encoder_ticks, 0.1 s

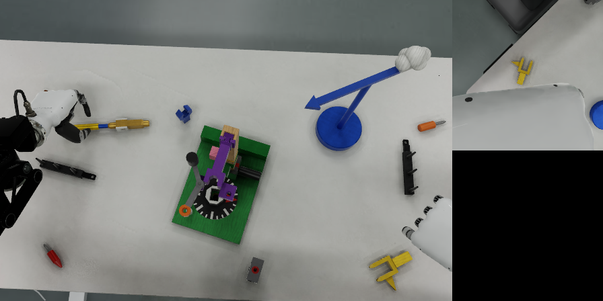R joints 100 -97 -3 123 -114 21 33, 285 -294 226, -12 4 -99, 67 74 -5, 23, tips -42 131 183, -42 175 195, -48 131 147, -67 136 137, -87 143 129. L joints -56 41 -16 -58 80 -6 9, 522 314 46, 6 -45 -89, 99 12 1, 26, tips 18 110 196, 17 171 199, 28 130 154, 49 134 148, 71 139 144. Camera 195 9 956, 30 2 -96, 6 -100 0
3181,945,2014,3443,746,2288,2428,23,-42,131,183,-42,175,195,-48,131,147,-67,136,137,-87,143,129,1414,2510,1864,1387,2955,1983,2154,26,18,110,196,17,171,199,28,130,154,49,134,148,71,139,144

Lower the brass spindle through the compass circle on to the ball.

3181,944,2014,3443,746,2288,2428,30,-42,132,183,-43,174,195,-48,131,147,-67,136,137,-87,143,129,1418,2501,1866,1398,2957,1990,2151,24,18,110,196,17,171,199,28,130,154,49,134,148,71,139,144
